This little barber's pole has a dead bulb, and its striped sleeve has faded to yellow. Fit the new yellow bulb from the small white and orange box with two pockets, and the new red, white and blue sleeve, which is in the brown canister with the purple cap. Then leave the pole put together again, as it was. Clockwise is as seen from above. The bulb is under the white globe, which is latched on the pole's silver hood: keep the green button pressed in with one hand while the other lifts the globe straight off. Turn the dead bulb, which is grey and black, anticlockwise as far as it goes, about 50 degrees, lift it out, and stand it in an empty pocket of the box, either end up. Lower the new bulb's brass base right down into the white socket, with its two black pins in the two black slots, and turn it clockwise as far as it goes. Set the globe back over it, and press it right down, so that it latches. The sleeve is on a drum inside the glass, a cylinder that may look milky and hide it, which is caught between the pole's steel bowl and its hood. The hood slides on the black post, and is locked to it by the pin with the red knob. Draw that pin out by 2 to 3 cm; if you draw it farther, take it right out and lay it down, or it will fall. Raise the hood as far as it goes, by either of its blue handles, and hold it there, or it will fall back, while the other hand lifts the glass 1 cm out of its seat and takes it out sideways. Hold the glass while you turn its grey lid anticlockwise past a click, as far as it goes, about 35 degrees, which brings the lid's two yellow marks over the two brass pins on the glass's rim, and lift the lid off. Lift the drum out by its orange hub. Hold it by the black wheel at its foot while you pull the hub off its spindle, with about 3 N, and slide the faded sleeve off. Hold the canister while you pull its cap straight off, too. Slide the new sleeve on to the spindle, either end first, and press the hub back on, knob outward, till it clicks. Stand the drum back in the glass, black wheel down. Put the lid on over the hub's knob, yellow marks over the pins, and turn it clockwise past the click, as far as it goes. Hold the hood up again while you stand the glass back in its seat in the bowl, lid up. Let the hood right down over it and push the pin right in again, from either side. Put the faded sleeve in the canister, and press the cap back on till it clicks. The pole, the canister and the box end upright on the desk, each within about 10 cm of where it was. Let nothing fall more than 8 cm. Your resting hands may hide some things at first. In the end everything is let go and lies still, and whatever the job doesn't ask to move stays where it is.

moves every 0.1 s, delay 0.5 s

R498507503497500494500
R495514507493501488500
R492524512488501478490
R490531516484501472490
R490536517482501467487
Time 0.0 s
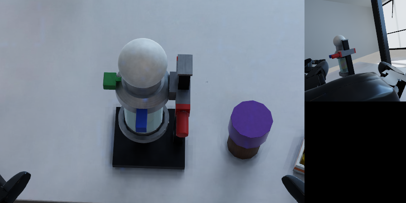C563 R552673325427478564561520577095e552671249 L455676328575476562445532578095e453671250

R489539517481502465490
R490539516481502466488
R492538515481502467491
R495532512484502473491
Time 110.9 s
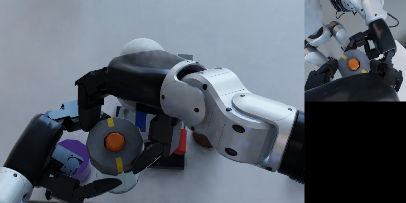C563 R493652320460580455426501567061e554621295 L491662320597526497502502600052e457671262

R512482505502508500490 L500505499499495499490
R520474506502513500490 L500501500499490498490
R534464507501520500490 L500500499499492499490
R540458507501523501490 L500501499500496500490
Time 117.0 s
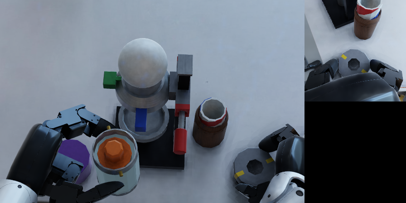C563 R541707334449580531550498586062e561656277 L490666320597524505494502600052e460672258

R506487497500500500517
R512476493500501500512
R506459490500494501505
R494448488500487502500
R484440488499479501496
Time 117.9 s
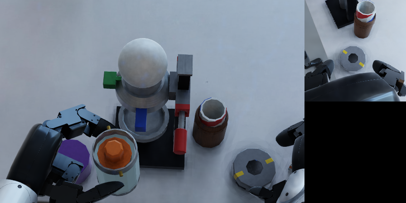C563 R545695331449581529545497589075e569648276 L490666320597524505494502600052e460672258

R455457487498472500490
R450465489498473499487
R447470489499474499490
R447474491499475499487
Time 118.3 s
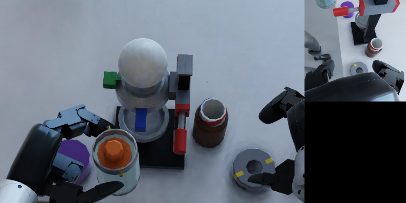C563 R535672328441580510514497599070e573636278 L490666320597524505494502600052e460672258

R449474493499477500491
R457478496500481500491e471492519
R467482499500485500494e476494514
R483488502501493501500
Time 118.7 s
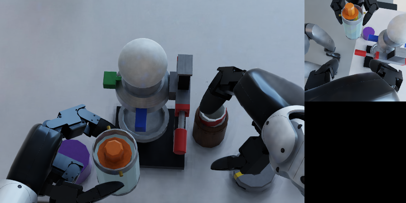C563 R516658324441580487478499597056e568628285 L490666320597524505494502600052e460672258

R493490505502498501500
R498495504
R498495504
R498495503
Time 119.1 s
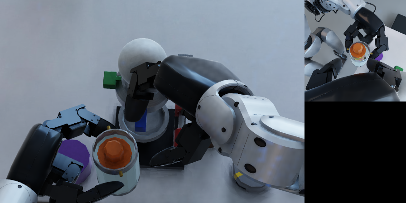C563 R500651321447579469452502588047e559624292 L490666320597524505494502600052e460672258

R498495503
R499496503
R499496502
R499498501
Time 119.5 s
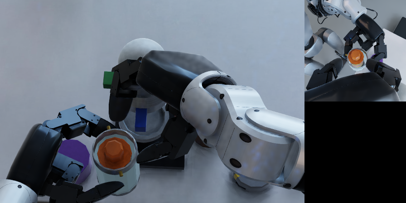C563 R498650322448579469450502587046e557624294 L490666320597524505494502600052e460672258

hold
hold
hold
R499501496504500501500
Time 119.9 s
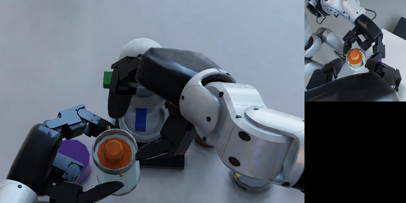C563 R498649322448580470451501587046e557623294 L490666320597524505494502600052e460672258

R498503492508500501500
R494509489506500500500
R492514491
R492516493
R493516494
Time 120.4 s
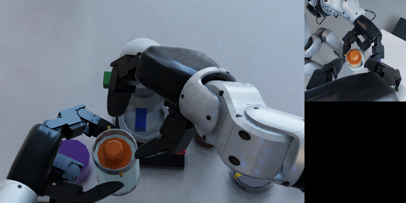C563 R498649323447580471451499587046e557624294 L490666320597524505494502600052e460672258

R496512495
R499507497
R501504498499500499460
R501504498499500499460
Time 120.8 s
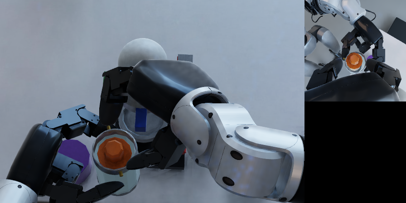C563 R495652320446581476451493587046e556627294 L490666320597524505494502600052e460672258

R501504498499500499469
R501504498499500499484
R501503498499499499484
R501503498499500500484
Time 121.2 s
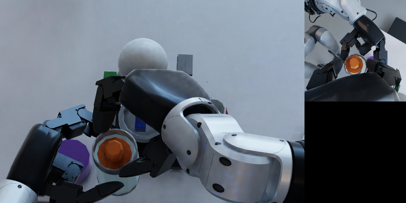C563 R493654319446581476451493587034e554629295 L490666320597524505494502600052e460672258

R501502499
R501502499 L501498500
L501498500
L501498500
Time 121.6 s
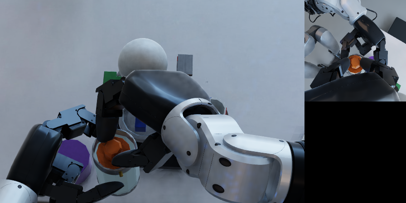C563 R493654319447581476451493587019e554629295 L490666320597525505494503600052e460672258

L500498500
L500498500
L500498500
L500498500
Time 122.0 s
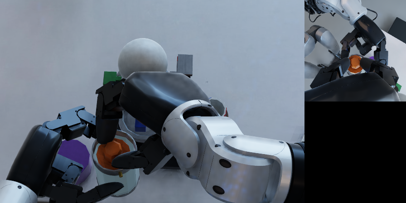C563 R493655319446581476451493587019e554628295 L490667320597525505494503600052e460672258

R501495502497500499490
R501490505495500499490
R500484506496500499490 L501505500
R499481505 L500513500
R499476504 L499522500
R499474504 L499526500496499500490
R498473504502501502490 L498526500496499500490
R498473503502501502490 L498526500497499499490
R498478503502501502490 L498522499497499499490
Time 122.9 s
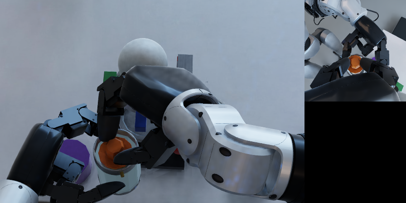C563 R494652319449580470450501587019e554626295 L491666320597525505495499600052e460672257

R498483503503500502490 L499517499497499499490
R498487504503501502490 L498512499497499499490
R498487504503501502490 L498511499496499499490
R498488504503501502490 L489511500496496499490
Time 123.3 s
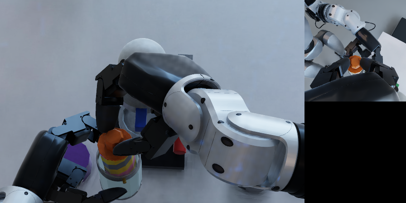C563 R494645319449580470451501587019e553622295 L491673320597525505495500600052e461673255

R498490503503500502490 L480512502496493500490
R498491504503500502490 L464513506497489500490
R498491504504500502490 L451515510496485500490
R497491504504500502490 L439517513496482499490
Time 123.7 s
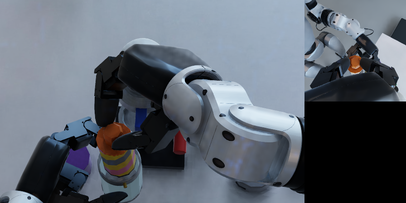C563 R494643319448580470451502587019e553620295 L491676320597525505495499600052e461673254

R497491504504500502490 L435517514496480499490
R498493503503500502490 L435518518497480499490
R499496502 L437520520497480499490
R499497502 L447526522497482499490
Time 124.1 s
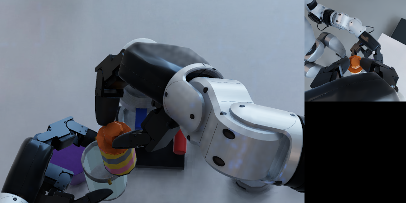C563 R494642319448580469451502587019e553619295 L482678323596525514485500599052e459672254

L456531522497484498490
L472534513497490498490
L483534504497494499490
L491524497497497499490
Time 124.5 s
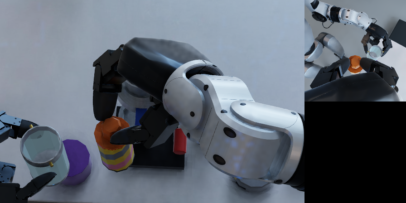C563 R494640320447580471451499587019e553619295 L462682330590526534464501593052e455671257

L493513497498498500490
L493505498
L493504498
L494504498498498500490
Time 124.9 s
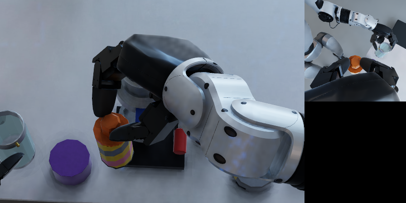C563 R494640320447580472451498587019e553618295 L452692337586525545453502588052e453670263

L494504498498498499490
L495503498
L497503499
L499501499
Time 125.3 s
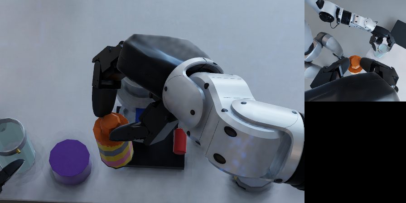C563 R494640320447580472451498587019e553618295 L452694337586525545453502588052e452669264

hold
hold
hold
hold
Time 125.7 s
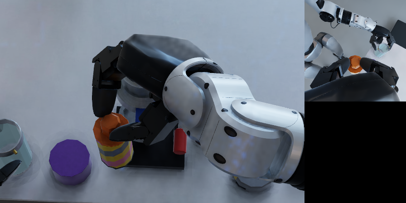C563 R494640320447580472451498587019e553618295 L451695336585525546452503588052e452669264

hold
L499505501498500500490
L499509502497500499490
L499511501497500499490
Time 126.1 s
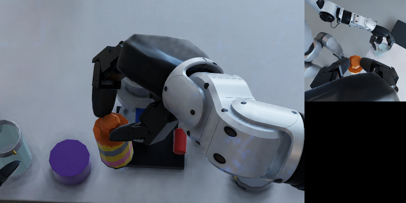C563 R494640320447580472451498587019e553618295 L451695336585525546451504587052e452669264

L500510500
L500505501
L500502501
hold
hold
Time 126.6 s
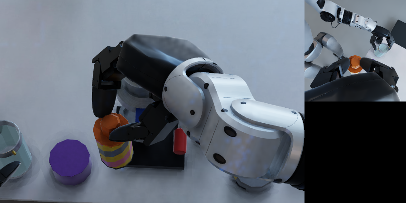C563 R494640320447580472451498587019e553618295 L451697336585526545452507587052e452669265

R503508500
R505515500
R507522500
R507523500
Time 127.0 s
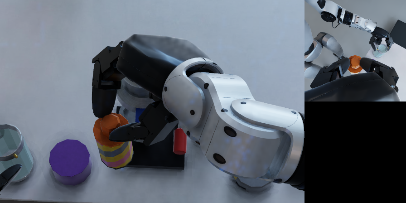C563 R494640320447580472451498587019e553619295 L451699336585526545452507587052e452669266

R507521500500499501490 L500500501500500500514
R506519500 L500500501500500500512
R503512499 L499500500500500500527
R501505499 L498500499500500500524
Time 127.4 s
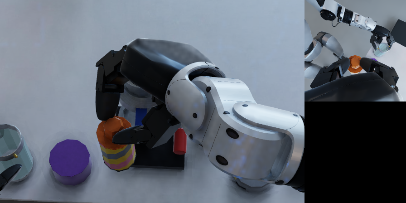C563 R495644320447580471451499587019e554621295 L451699336585526545451507587052e452669266

L491495494499500500519
L483489489499500500513
L482473485500502499507
L486460485501505497505
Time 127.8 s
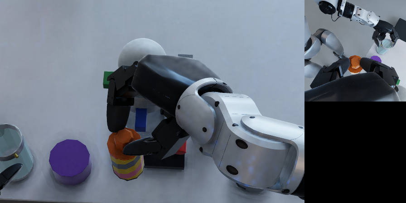C563 R497651320446579471451499587019e557625294 L451698337585525546452506587057e451669266

L505449487502509496496
L519445490503512496500
L538456488503514495493
L550469484502516495494
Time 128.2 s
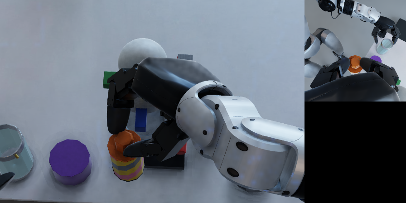C563 R497651320446579471451498587019e557626294 L446695334585527545452506588070e449669263

L558484482502516495490
L561492482502515496491
L561498482501514496489
L559499482501513497492
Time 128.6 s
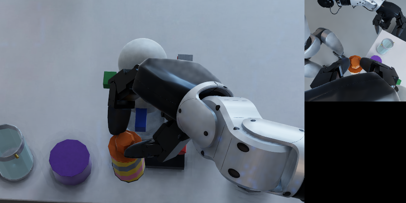C563 R497651320446579471451499587019e557626294 L449677330591522535463504593069e448669258

L550500485501511498492
L541500487501509498494
L524501492500505499500
L512501495
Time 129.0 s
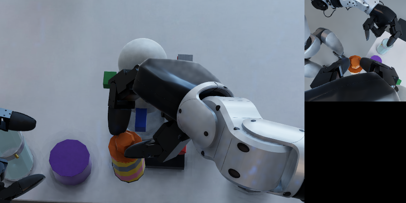C563 R497651320446579471451499587019e557626294 L470672324597516518482503598059e453671255

L504502497
L503502497
L503502498
L503502498
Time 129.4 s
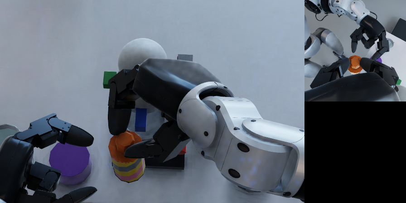C563 R497651320446579471451499587019e557626294 L484672320599514507492501600052e457672253

L502501498
hold
hold
hold
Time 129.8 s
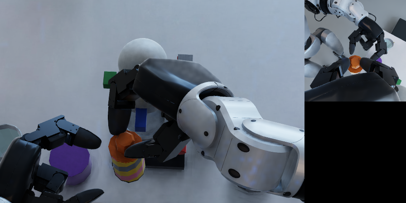C563 R497651320446579471451499587019e557626294 L484672319599514507492501600052e458672252

hold
L507501501
L514502501501501499500
L519503502
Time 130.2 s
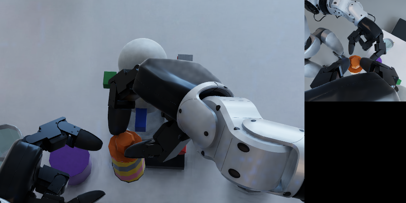C563 R497651320446579471451498587019e557626294 L485672319599513507493502600052e458672252

L520504503502500499500
L519504503
L519503503502500499500
L512502501
L506501501
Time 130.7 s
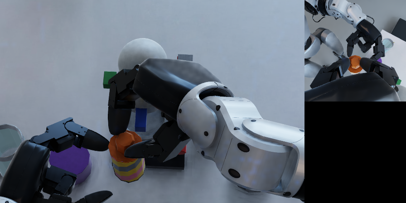C563 R497651320446579471451498587019e557626294 L488673319599512507493501600052e460673252

L502500501500501500460
L501501500500501500460
L501500500500501500461
L501500500500501500468
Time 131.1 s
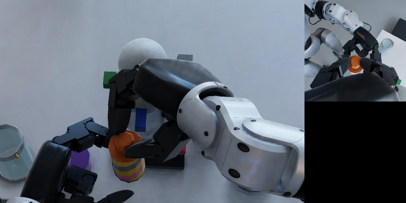C563 R497651320446579471451498587019e557626294 L494674320599511508492500600052e463673252

L501500500500501500468
L501500500500500500468
hold
hold
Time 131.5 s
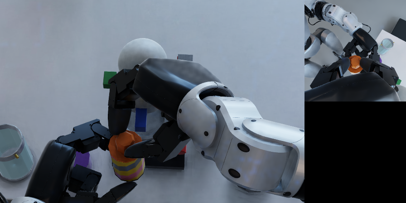C563 R497651320446579471451498587019e557626294 L494674320599511508492500600034e464673252

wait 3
R500496499
R500493499
R499486499
R499480500
R500481500
R501484500
R503486501499503499490
R505487502499503499490
